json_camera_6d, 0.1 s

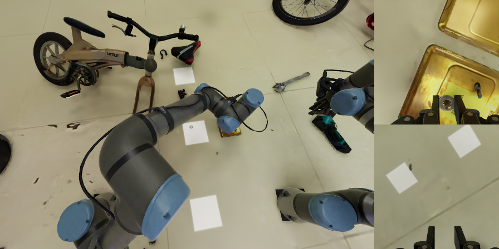R 607 -67 719, -1 37 93, 40 -85 35, 26. L 235 4 848, -5 32 94, 83 -51 22, 20. Camera 817, 1 -37 -93
{"right": {"position": [0.607, -0.067, 0.719], "rotation": [-0.917, -0.375, 0.138, 0.399, -0.849, 0.346], "gripper": 0.026}, "left": {"position": [0.235, 0.004, 0.848], "rotation": [-0.557, -0.794, 0.243, 0.829, -0.513, 0.221], "gripper": 0.020}}

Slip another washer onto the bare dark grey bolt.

{"right": {"position": [0.607, -0.068, 0.719], "rotation": [-0.917, -0.375, 0.138, 0.399, -0.849, 0.347], "gripper": 0.026}, "left": {"position": [0.236, 0.004, 0.849], "rotation": [-0.558, -0.772, 0.305, 0.830, -0.513, 0.220], "gripper": 0.010}}
